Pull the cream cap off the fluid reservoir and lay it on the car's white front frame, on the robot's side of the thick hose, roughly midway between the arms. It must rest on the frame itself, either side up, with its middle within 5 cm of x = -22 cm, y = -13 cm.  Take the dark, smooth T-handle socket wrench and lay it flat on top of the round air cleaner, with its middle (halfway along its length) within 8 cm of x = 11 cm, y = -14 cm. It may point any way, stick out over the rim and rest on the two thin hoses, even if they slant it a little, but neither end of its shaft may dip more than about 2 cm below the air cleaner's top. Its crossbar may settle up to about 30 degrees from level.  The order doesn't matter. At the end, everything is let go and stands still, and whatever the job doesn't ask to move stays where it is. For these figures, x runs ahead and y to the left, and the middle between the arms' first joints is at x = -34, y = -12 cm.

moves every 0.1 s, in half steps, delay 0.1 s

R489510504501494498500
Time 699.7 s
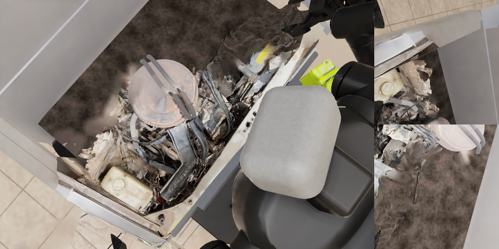C581 R576722365446583514529502596092e642699293 L436721200463557573589499546093e541704155

R479522506501486498500
R457544507501468496492
R441562513502454491492e511478552
R429576515504442490476e514464578
R430586516503436487479
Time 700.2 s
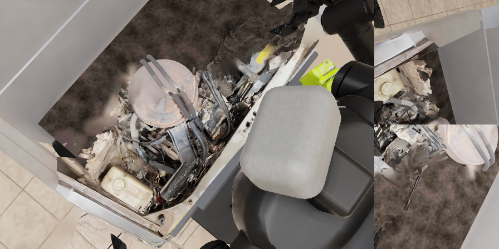C581 R565732368447585503501498600085e641698301 L436721200463557573589499546093e541704155

R426592515503434487468
R425592516503434487477
R429594512503434487469
R431594512505434486478
R435598507505434486482e397488585
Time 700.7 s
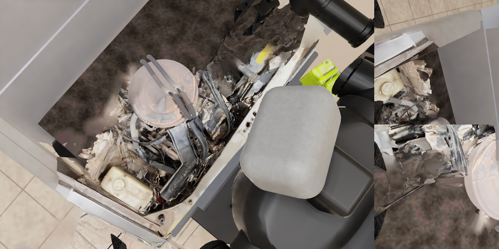C581 R546755371463591478442496581042e631691325 L436721200463557573589499546093e541704155

R437598506506434487491
R453594499506450490495
R461586487502466494500
R479564487500484494500
R488542489
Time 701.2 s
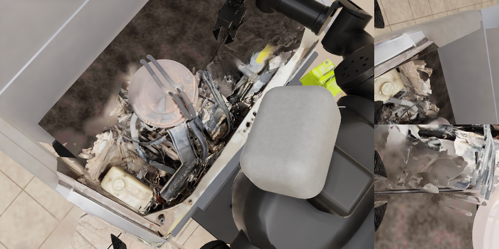C581 R534778370483594470412499547029e607692337 L436721200463557573589499546093e541704155

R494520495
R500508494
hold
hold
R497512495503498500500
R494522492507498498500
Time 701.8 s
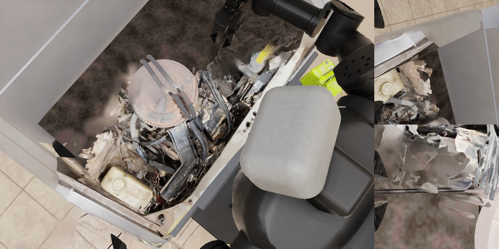C581 R533782370485594471412500547029e603693336 L436721200463557573589499546093e541704155

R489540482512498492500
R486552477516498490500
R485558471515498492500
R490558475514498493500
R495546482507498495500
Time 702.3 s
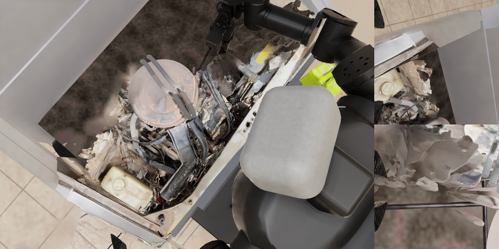C581 R530794367491598483411499546029e601697333 L436721200463557573589499546093e541704155

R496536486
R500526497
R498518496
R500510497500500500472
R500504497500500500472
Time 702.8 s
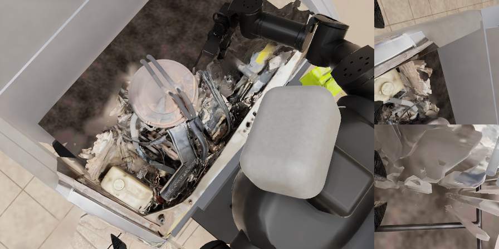C581 R530801365492599485411500546024e598699331 L436721200463557573589499546093e541704155

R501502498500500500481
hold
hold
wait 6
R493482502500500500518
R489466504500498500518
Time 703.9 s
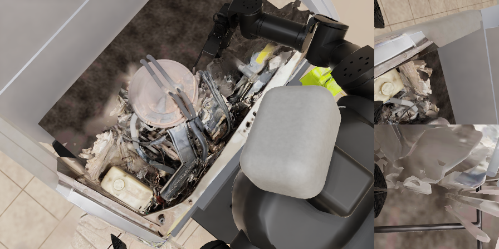C581 R530801364492599485411500546001e597699331 L436721200463557573589499546093e541704155

R458462511502498501525
R432466517502500501516
R429480512499500502509
R448494511
R478500507
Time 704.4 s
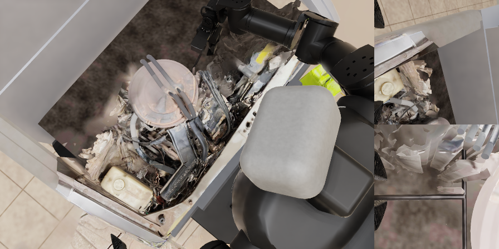C581 R518794367492598485411500545027e589697332 L436721200463557573589499546093e541704155

R490498502
hold
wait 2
R500512500
R499524502
R500528500
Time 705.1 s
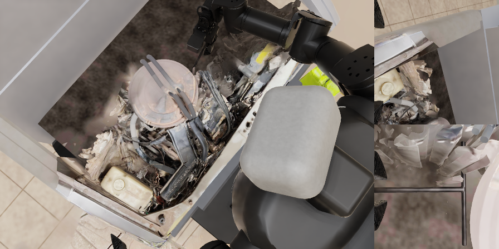C581 R516796367492598485411500545027e585696332 L436721200463557573589499546093e541704155

R500528500
R500522500
R500516500
R499508502500500500473
R500502500500500500473
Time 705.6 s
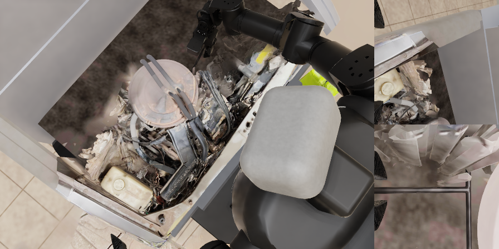C581 R516801367492598484411500545023e580696332 L436721200463557573589499546093e541704155

R503502500500500500482
R504502498501500498492
R504502498501500498492
R503502500500500500492
R503502500
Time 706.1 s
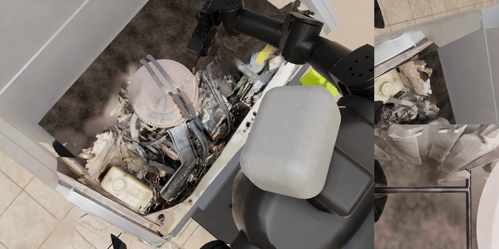C581 R515801367492599485411499545009e580696332 L436721200463557573589499546093e541704155

R503502500
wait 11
R499498507500508500492
R498494514500518500492
R494492522500528500492
R489490525499534502492
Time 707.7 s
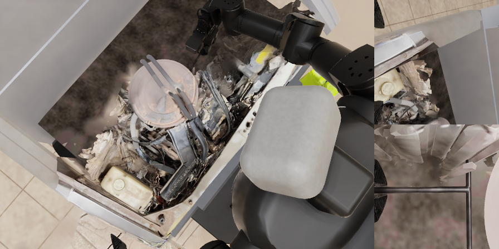C581 R516801369491599486415500553009e580696331 L436721200463557573589499546093e541704155

R489488525500538503492
R487486524500540503492
R490486523500540503492
R490486523499542504492
R499484528499538504492
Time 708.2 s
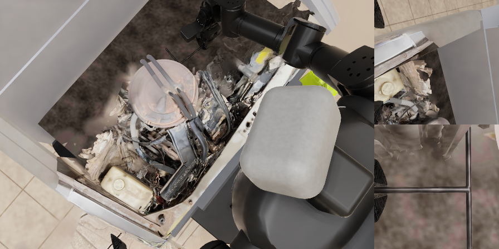C581 R517800376488599490441501580009e581698329 L436721200463557573589499546093e541704155

R505482534502534504492
R515476540502528504492
R521470542500520503492
R520452538500512503492
R509438526502506504492
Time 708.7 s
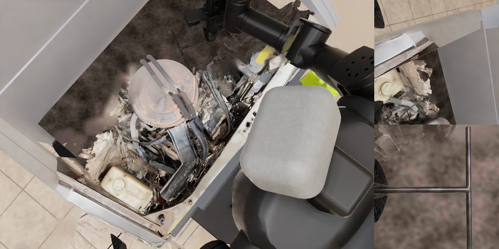C581 R523796384486599493463501593009e585699329 L436721200463557573589499546093e541704155

R497418516
R495404509
R488390505503494503492
R485386502503490503492
R470394471503472503492
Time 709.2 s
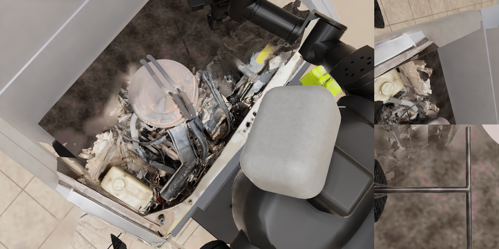C581 R525775386485599492463502593009e594697332 L436721200463557573589499546093e541704155

R461402442503458503492
R443432416502444504492
R437456408503438503492
R429474396502434501492
R423480393500432503492e467484516
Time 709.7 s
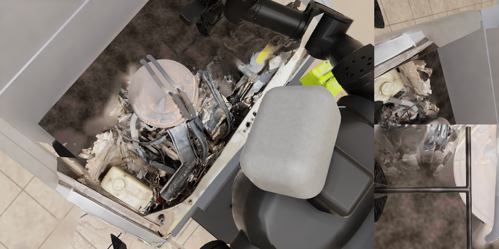C581 R514759367490599487427501568009e596695335 L436721200463557573589499546093e541704155

R424486389500432503492e459480517
R429488396503432503492
R426490393500434503492
R426490390500436503492
R426492393502438501492
